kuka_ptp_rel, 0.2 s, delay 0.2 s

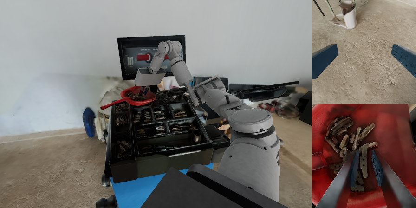R joints -23 36 81 -70 45 107 9, 581 -666 97, 50 -7 -86, -36 -92 -13, 21. L joints -82 -90 106 -99 19 43 -21, 532 400 -304, 77 -2 -64, -3 -100 -1, 94. Torso joints 57. Base. Head -54 29. Camera 29 -41 468, 52 -71 -47, -81 -59 0

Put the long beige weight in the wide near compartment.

R: PTP_REL {A1 -0.73, A2 -0.15, A3 0.14, A4 -0.34, A5 0.28, A6 -0.35, A7 0.20}
R: GRIP(20.0)
